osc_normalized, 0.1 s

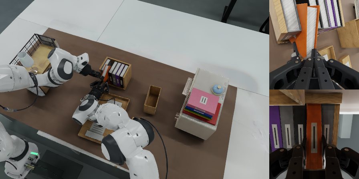R 587 111 86, 98 -1 -18, 1 100 0, 27. L 563 110 152, 29 -58 -76, -21 -82 54, 1. Camera 5 -341 1189, 46 19 -87, 38 -93 0

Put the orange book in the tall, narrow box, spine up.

[-0.002, 0.002, 0.000, 0.000, 0.000, 0.000, 1.00, -0.005, 0.031, 0.063, 0.000, 0.000, 0.000, 0.97]
